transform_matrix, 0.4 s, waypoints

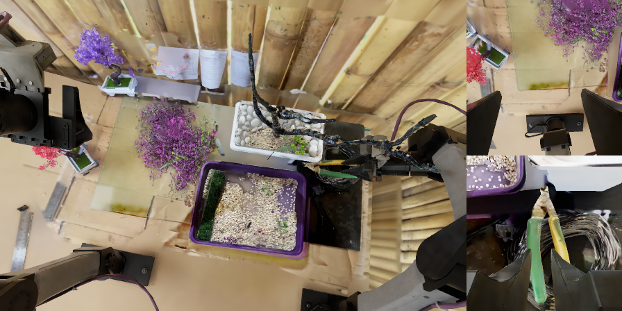R 368 -268 85, 0 85 -53, 100 0 -1, 21. L 271 351 320, 50 -1 -87, 0 -100 1, 87. Camera 150 1 763, 28 6 -96, 18 -98 -1
right matrix: 0.007 1.000 -0.003 0.368 0.526 -0.001 0.851 -0.268 0.850 -0.008 -0.526 0.085; gripper: 0.021
left matrix: 0.869 -0.002 0.495 0.271 0.005 -1.000 -0.013 0.351 0.495 0.014 -0.869 0.320; gripper: 0.087

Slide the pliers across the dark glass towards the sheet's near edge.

right matrix: 0.020 1.000 -0.007 0.367 0.498 -0.004 0.867 -0.258 0.867 -0.021 -0.498 0.088; gripper: 0.022
left matrix: 0.869 -0.002 0.496 0.271 0.005 -1.000 -0.013 0.351 0.496 0.014 -0.868 0.320
